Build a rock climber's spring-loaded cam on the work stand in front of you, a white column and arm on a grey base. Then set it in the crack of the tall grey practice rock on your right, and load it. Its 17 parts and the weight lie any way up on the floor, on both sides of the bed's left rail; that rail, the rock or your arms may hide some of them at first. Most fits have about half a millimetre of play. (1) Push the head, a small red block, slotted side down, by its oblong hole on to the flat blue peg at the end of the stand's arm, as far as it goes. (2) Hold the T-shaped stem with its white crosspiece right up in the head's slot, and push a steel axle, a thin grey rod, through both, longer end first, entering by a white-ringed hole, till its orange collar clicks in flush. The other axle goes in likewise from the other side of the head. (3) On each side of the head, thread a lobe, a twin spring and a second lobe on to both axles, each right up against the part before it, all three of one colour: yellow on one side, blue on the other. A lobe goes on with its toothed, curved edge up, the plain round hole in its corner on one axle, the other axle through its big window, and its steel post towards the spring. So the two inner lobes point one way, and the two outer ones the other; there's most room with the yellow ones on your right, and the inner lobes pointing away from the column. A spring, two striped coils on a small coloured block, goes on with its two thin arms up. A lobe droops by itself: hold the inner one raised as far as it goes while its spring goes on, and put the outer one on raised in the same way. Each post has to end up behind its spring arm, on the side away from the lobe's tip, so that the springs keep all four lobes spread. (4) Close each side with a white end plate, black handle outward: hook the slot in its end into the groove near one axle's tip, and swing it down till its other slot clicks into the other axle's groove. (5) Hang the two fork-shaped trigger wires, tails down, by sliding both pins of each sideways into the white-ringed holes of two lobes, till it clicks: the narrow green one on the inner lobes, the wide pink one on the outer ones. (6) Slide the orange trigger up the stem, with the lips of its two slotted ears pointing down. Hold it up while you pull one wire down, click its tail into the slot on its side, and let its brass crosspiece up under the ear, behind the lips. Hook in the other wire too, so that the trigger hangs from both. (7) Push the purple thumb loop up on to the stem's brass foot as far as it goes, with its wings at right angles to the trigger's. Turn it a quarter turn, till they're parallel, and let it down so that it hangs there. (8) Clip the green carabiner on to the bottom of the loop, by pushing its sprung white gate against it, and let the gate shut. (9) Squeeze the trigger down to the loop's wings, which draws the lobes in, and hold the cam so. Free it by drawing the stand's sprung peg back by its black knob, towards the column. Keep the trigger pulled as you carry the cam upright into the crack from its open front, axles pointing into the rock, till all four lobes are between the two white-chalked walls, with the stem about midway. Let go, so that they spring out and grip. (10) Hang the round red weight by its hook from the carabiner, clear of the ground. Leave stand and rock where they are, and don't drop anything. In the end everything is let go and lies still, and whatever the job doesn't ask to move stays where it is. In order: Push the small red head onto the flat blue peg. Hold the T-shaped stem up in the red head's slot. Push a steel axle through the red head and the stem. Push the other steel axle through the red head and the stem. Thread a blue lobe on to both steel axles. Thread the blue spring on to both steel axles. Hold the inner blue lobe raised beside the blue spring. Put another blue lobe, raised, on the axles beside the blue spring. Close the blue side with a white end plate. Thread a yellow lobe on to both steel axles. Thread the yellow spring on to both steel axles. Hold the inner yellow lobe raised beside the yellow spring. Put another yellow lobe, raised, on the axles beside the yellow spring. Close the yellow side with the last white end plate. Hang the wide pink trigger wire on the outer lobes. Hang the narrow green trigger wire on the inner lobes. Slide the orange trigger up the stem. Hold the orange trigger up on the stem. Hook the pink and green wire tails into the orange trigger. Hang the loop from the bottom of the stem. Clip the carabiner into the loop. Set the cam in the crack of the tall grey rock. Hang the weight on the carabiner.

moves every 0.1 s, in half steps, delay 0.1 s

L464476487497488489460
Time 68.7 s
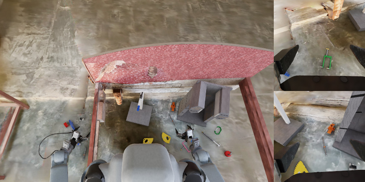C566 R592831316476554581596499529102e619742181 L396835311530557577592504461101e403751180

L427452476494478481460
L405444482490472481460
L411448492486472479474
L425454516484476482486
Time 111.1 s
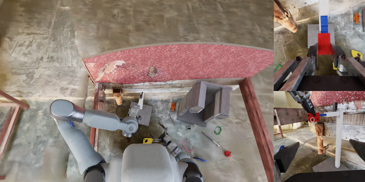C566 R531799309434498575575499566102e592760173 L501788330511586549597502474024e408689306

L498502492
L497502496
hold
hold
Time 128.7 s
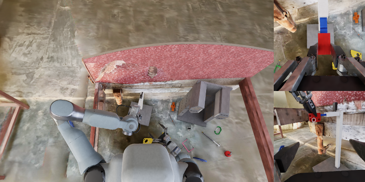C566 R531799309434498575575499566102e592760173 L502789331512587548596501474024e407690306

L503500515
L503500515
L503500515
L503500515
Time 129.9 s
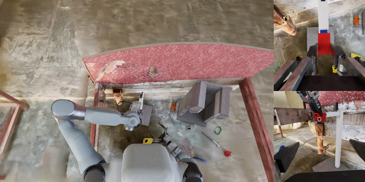C566 R531799309434498575575499566102e592760173 L504789337512587547596501474024e408692307

L502500505
L502500505
L501500510501500503490
L502500517
L500498516
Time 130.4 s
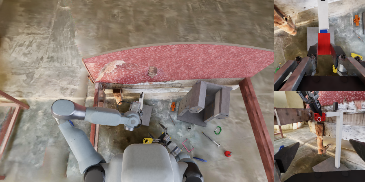C566 R531799309434498575575499566102e592760173 L504789338511587547596502473024e408692307

L500498512
L501500507
L501498507499498497490
L501496507499498493490
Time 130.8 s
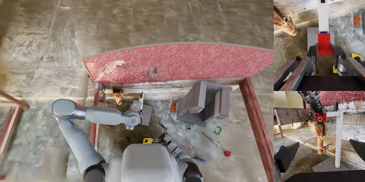C566 R531799309434498575575499566102e592760173 L504789338511587547596502473024e409692307

L500498504499500493490
L500500500500500500490
L500500500500500500490
L500498500
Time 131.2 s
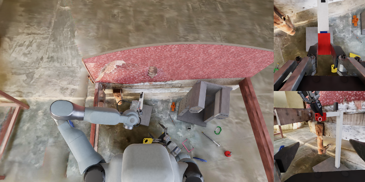C566 R531799309434498575575499566102e592760173 L504789338513588546596499474024e407692306

hold
hold
L501498507503500506490
L499498511507500513490
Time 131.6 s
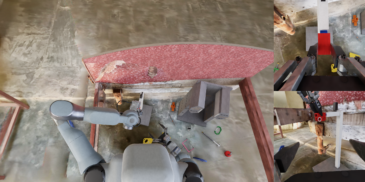C566 R531799309434498575575499566102e592760173 L504789338513588546596499474024e407692306

L500498512507500508490
L500498509
L501496507500498491490
L501494507498498483490
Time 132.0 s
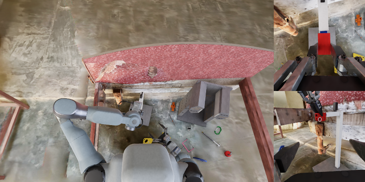C566 R531799309434498575575499566102e592760173 L504789338510587548596503473024e410691308

L501494507498500487490
L500500500500500500490
L500500500500500500490
hold
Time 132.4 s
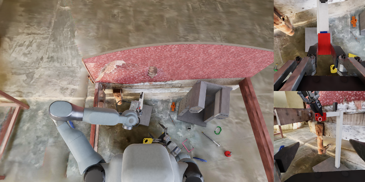C566 R531799309434498575575499566102e592760173 L504789338515587547596497474024e405693305

hold
hold
L502500505
L502500508
L503500511
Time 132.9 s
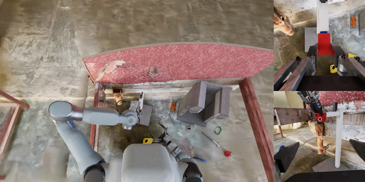C566 R531799309434498575575499566102e592760173 L504788338516587546596497474024e405693305

L500500500
L500500500
hold
L501498503
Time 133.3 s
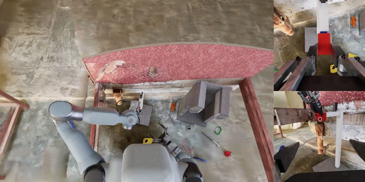C566 R531799309434498575575499566102e592760173 L504789338516587546596497473024e405693305

L500498500
L500496500
hold
L501498503
L502498505
L502500508
L505500512
L500500500
L500500500
hold
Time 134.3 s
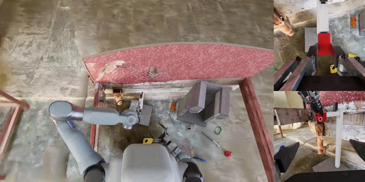C566 R531799309434498575575499566102e592760173 L504788338516587546596497473024e405693305

L503500504
L503500504
L502500505501500503490
L502498505
L502498505501500503490
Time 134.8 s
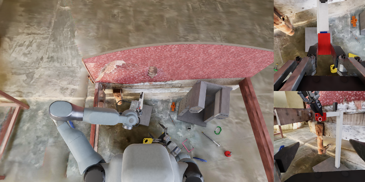C566 R531799309434498575575499566102e592760173 L504789338515587546596498473024e406693305

L502500505
L502500508
L502500508
L502500508
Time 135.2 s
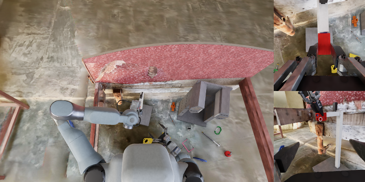C566 R531799309434498575575499566102e592760173 L504789339514587546596499473024e406692306

L502500508
L502498508e501512503
L502498505e501512503
L502500505
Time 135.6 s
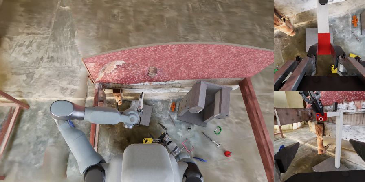C566 R531799309434498575575499566102e592760173 L504789339514588546596499473024e407693306

L502500505
L502498505
L500500500
hold
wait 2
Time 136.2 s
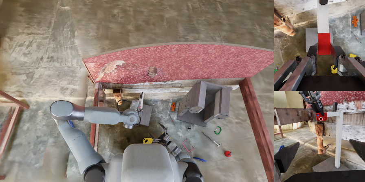C566 R531799309434498575575499566102e592760173 L504789339514587546596499473024e406694306

hold
L500500500500500500526
L500500500500500500526
L500500500500500500523
L500500500500500500508
hold
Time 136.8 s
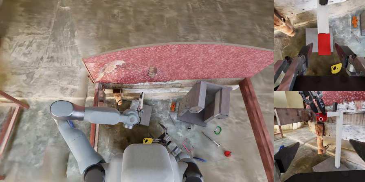C566 R531799309434498575575499566102e592760173 L504788340514587547596499473047e406694306

hold
hold
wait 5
R523514512493506508460 L498492495
R546530525485512515460 L496482491
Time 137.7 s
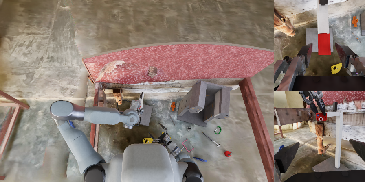C566 R532799309435498576576501565098e592760173 L504788339514587547596499473048e406694306

R551538528486512513460 L496478491
R554536527486512513460 L498476492
R557538529482514516468 L497476489
R554536527483512514480 L499478490
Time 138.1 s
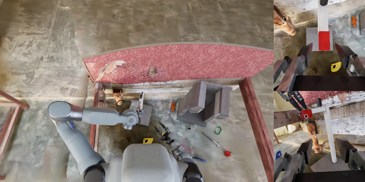C566 R542806314442499582581516557044e593762175 L503785337514587546596498474048e405692305

R551536528486512513493 L499478490
R556536531485514515500 L497478489
R554534527484514512500 L496478491
R554534527484514512500 L489478494501506498500e471506478
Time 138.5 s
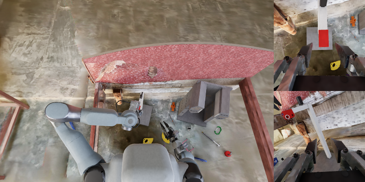C566 R552813320450503587583531547031e593765178 L503781335514587546596498474048e403690303

R557536529483514514500 L484478496500510496500e456510464
R554534527486514513500 L483482498501508494500
R555534528484514512500 L475480496502512492500
R560538528483516514500 L465476493501518489500
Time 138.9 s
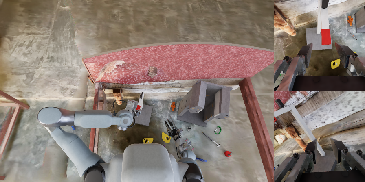C566 R563819325458509590583544534031e593767180 L499777334520587546594495468048e395692296

R555532525486516513500 L462480495501514489500
R553534524484516512500 L461476488498514487500
R557536524482518513500 L459472480494518485500
R554528522485516510500 L459472487496514486500
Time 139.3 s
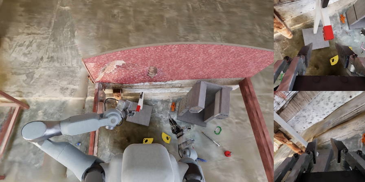C566 R573827330467516593581555519031e592770183 L492773332533585541589487456048e381695278

R553528520485516510500 L465472485494514485500
R559534521483518514500 L464468478491516484500e469496410
R550528516487516511500 L466472486493512487500e485454428
R551528514485518510500 L478488499
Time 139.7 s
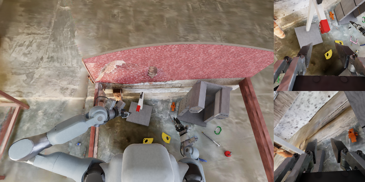C566 R583832333475524594578563505031e592772185 L486767327546583533581475448048e373698261

R560532512482520513500e503508511 L486498504
R549522511486516508500e508504511 L496500503
R549524506486516508500
R556530506482522513500 Le505476503
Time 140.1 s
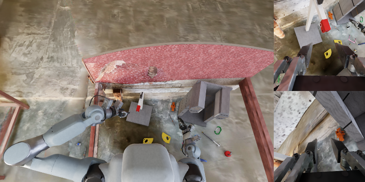C566 R594839335486534593572568486031e591773187 L484766327548582531580473446048e372692256

R547520505488516509500 Le506472501
R545518502488516509500 L496500503
R559530496482522513500
R544518499486516508500
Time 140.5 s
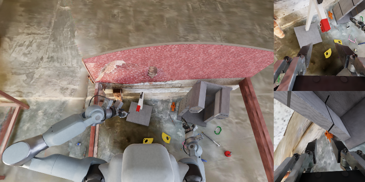C566 R603844335494544590563571469031e590775189 L484766327548582531580473446048e373689256

R544514494487518507500e504502505 Le506478501
R555524487482524513500e503502506 Le508470502
R565524481479526514500 L496502503
R568522480480528512500 L497500501
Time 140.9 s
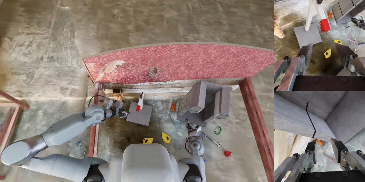C566 R614850333504555583551571451031e589776190 L484766327548582531580473446048e374686256

R564520475480528512500
R563520473481528515500e505506512 Le509474500
R564516471481528515500e511504513 Le511466501
R566516467480528512500 L496502500
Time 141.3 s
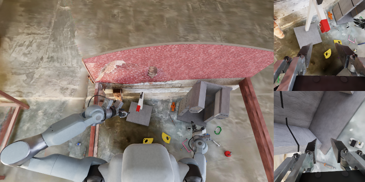C566 R626855327513568572532566432031e588778192 L484766327548582531580473446048e374683256

R563516464480528512500
R561516463479528514500 Le510474503
R538510480489516508500e514502512 Le512466502
R538508480489516508500e518500512
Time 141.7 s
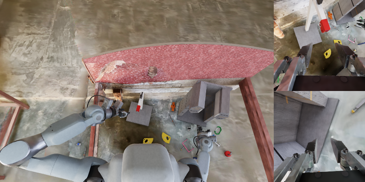C566 R637858320519579558512557419031e589780196 L484766327548582531580473446048e376679256

R548518462482524513500
R561516458479528514500 Le512472502
R564512462482528513500 Le517462502
R565514460481528515500
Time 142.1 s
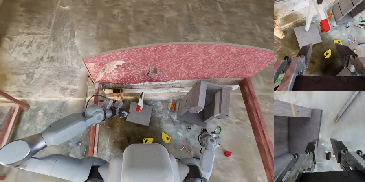C566 R646862312520587544494546412031e592781201 L484766327548582531580473446048e377675256

R563516459481530515500
R564514462481530515500
R559516462481530515500 Le519464503
R562514461481530515500 Le523454503
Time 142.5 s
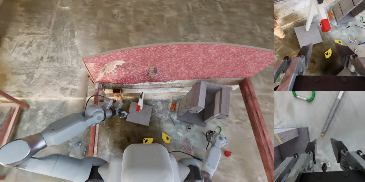C566 R658865304517595527471531409031e597783209 L484766327548582531580473446048e379672256

R559516462480528516500 L496502500
R539508478488518509500
R535508482491516509500
R531512476489518512500e540482526 Le520468502
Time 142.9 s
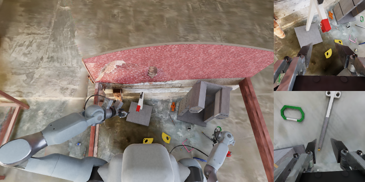C566 R667867298512598514455518412031e604782218 L483766327548582531580474446048e382666256

R539510478488518509500e546478528 Le524460502
R522506485491510504500 L496502500
R511510488494508506500
R516508488494508506500
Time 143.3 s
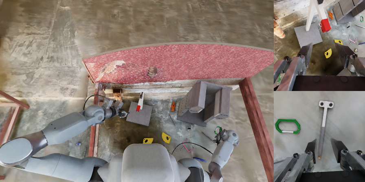C566 R673869294507600506445509417031e610779223 L483766327548582531580474446048e385661256

R520504488493508505500 Le519474503
R514504492495508504500e528482511 Le521470503
R511504492495506504500e528480504
R515506485494504503500
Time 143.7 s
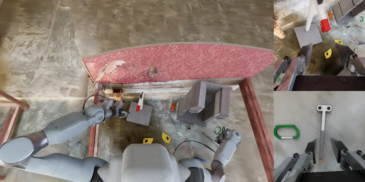C566 R676870292504600503441505420031e613777226 L484766327548582531580474446048e387658257

R510506490495506504500
R508504493495506504500 Le515480501
R506502497 Le515480501
Re511490497
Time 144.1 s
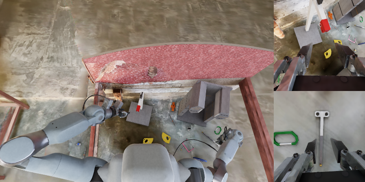C566 R678871290501600499438500422031e616775228 L484766327548582531580473446048e388657257

Re508492493
R503500495
hold
hold
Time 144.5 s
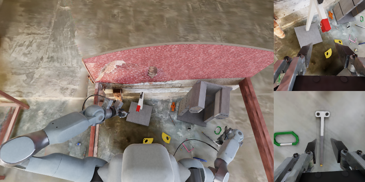C566 R678871291501600499438500422031e617774229 L483766327548582531580474446048e389656257

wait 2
R503524499501506498500
R504542500501508498500
R498548499500508500500
R498532499499506502500
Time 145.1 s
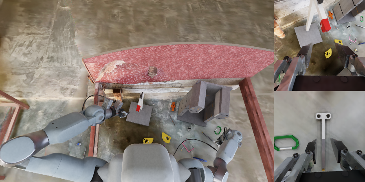C566 R679874290502600500435501424031e617775230 L483766327548582531580474446048e389656257

R500526500
R499524502500502500500
R500522500
R497520501500502500500
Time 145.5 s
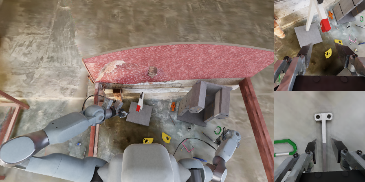C566 R679881290502600499433501426031e616776233 L483766327548582531580474446048e389656257

R497516501
R497514501e506496506
R497514501e506494506
R501514498
